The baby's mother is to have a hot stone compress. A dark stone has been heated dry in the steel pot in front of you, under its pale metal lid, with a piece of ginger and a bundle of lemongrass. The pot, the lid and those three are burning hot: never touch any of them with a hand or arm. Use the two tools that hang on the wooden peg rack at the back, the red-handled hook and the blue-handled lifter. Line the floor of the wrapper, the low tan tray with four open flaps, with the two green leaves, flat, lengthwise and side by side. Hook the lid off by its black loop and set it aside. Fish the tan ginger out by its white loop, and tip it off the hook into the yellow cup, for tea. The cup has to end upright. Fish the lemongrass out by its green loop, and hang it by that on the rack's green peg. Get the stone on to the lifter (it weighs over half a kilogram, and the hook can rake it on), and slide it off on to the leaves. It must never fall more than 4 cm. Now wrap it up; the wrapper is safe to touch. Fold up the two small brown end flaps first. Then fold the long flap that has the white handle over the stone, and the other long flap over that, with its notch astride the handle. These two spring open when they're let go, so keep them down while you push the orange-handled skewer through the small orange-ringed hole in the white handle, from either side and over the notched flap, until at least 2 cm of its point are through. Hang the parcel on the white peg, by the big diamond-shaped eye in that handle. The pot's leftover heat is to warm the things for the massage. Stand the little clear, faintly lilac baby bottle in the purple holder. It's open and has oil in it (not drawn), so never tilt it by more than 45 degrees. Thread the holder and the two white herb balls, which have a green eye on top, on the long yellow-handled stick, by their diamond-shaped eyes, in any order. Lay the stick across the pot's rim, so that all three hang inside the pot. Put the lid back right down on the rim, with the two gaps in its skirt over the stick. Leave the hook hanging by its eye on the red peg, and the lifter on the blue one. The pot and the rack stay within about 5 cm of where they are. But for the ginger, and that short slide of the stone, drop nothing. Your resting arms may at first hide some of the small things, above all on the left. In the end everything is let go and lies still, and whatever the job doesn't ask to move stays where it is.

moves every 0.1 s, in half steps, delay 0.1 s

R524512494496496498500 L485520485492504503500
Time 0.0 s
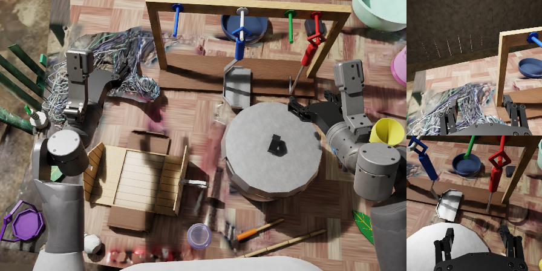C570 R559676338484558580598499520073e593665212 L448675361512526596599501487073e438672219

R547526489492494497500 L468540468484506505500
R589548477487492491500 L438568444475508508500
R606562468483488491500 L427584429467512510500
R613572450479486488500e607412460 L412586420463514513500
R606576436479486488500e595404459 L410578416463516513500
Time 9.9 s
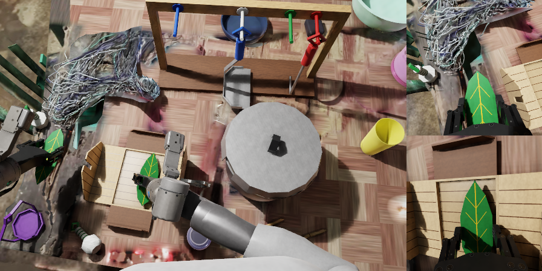C570 R464736305468587537591539486050e556666244 L408710320520577560595500468049e404655201

R499480492500500500507
R501464486
R488424495509498507500e525496514
R480396505515496511500e530494520
R509384545524494504500
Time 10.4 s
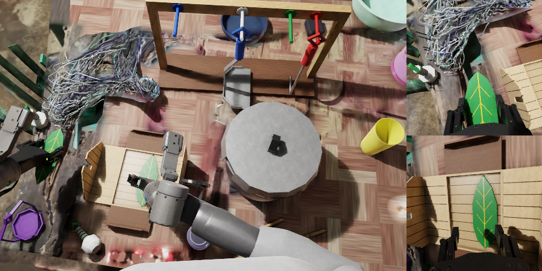C570 R463726303466586539590541487057e559666244 L408710320520577560595500468049e405655201

R536386576530494500500
R567402595530496494500 L524496500502496500490
R581414596529498492500 L550494498504492500490
R595424595529502488500 L586488492504492498490
R603432591527502486500 L605486486504490498490
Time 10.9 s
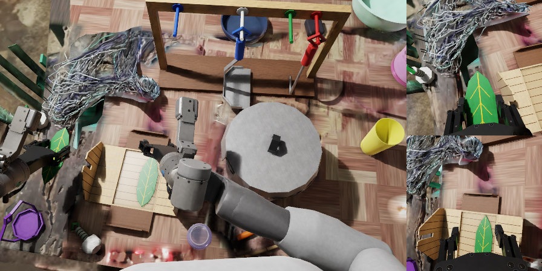C570 R476703321467576556592539501057e571662252 L414709320517576562596501472049e410658199

R611438586525504486500 L617492483506492496490
R616444584525506486500 L619500481506496494490
R622450573525508486500 L609528482502496494490
R627456569525510484500e565484481 L601550483498496494490
R631464561525510484500e562488471 L585576486488496497490
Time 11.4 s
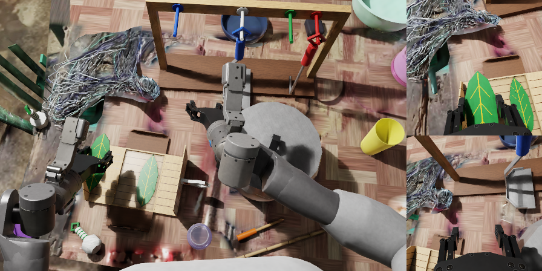C570 R505690341480565573597525504057e589656255 L440711316514574566598500479049e427666195

R632476550523512484500 L568592491480496501490
R638484546525512482500 L542582501474496506490e530522554
R638486544525510484500 L528568504469496508490e525520568
R635494536523510484500 L513550509480498507490
R633498532521510484500e549480460 L511542511494500502490
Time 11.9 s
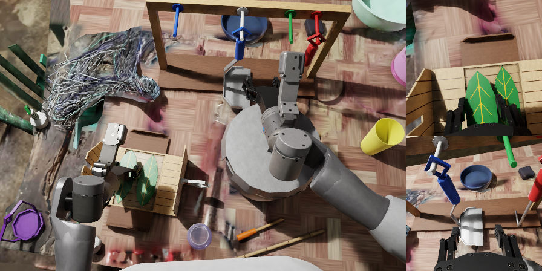C570 R542685355497547588600509498057e606650247 L452732314508587548599500484049e437671203

R612506526517508487500e535486463 L502540504
R598510521515506489500 L502536502
R569508515511504491500 L502520502
R551504510510504493500 L502506504
R523498506 L504498504
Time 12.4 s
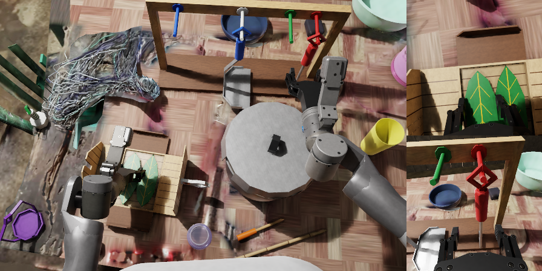C570 R563686360505535594600501494057e614646241 L452739314507588548599501484049e439672205

R508500501 L504498504
R500496502 L502498504
R500496502
R500496500
R500494500
R500494502
R498494502
R498494502
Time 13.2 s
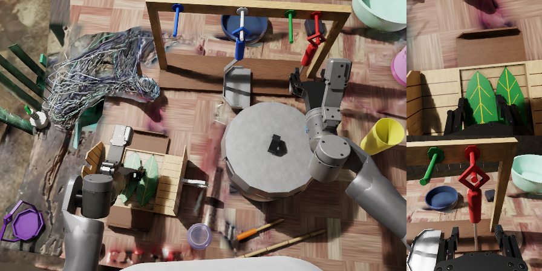C570 R565687360506534594600500494057e614646240 L452739314507588548599501484049e439672205

R498494502
R498494502
R498494502
R500496502
R500496500
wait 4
R500498502500500500487 L500500500500500500514
R500500502500500500487 L500500500500500500510
R500500500500500500491 L500500500500500500507
